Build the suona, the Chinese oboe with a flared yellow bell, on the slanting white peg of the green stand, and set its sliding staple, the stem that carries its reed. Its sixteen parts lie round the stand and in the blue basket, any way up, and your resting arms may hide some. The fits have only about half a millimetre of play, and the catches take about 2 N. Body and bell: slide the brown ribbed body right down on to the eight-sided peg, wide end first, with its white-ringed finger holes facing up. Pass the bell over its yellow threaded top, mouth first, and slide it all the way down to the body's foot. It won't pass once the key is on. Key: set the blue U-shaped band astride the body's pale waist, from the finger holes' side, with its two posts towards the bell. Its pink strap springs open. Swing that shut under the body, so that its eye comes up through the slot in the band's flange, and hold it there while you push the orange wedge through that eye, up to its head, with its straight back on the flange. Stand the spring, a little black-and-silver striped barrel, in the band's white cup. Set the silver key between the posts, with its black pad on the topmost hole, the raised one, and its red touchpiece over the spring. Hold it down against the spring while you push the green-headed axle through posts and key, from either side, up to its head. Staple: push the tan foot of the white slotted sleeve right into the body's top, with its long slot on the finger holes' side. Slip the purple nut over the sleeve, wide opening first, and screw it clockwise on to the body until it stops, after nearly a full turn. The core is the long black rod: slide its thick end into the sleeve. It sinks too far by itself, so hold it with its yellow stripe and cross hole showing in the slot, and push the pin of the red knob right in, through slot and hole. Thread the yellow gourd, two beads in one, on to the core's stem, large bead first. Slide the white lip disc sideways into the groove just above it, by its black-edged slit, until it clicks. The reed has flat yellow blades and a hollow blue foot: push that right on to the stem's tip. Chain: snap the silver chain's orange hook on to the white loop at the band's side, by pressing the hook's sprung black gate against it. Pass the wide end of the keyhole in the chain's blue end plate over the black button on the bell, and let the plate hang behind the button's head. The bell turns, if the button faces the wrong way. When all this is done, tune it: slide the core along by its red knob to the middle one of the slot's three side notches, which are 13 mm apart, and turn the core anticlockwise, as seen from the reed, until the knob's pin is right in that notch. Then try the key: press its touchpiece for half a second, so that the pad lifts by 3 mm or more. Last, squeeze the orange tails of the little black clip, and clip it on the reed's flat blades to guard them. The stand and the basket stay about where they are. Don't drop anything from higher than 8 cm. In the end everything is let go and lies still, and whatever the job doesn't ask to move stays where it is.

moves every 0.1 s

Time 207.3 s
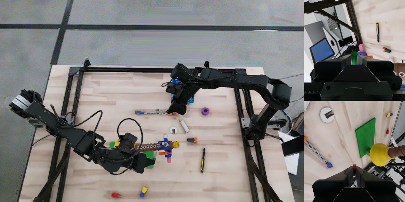C566 R520725335443571459481440422005 L504696278589545497457586528012

R498488501493509497496 L508503498495489499490
R496486499491509498496 L509503498494488499490
R496487499491509498496 L508505498494489499490
R496488497491507498496 L506504498495491498490
R495487495492506498496 L505504498496492498490
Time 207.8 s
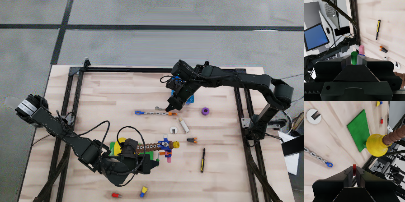C566 R518719335439568458466431436005 L508698277590543511456589511012

R495487493491507498496 L505503498496492498490
R496490495493506499496 L504502498497494499490
R496490493494504499496 L503502499498496499490
R496490491494503499496 L502501501499497499490
R495488489493503499496 L502502500499497499490
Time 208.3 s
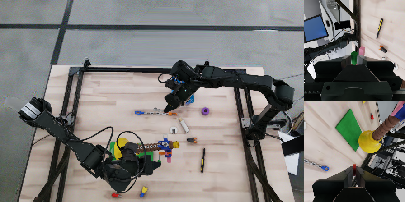C566 R515714331437564456459425449005 L509699276589541517457590504012

R495489490493503499496 L502502500499497500490
R495488489493503499496 L502502501498497500490
R497492494495502500496
R498493493496501500496 L501500502
R497493490496501500496 L500500504
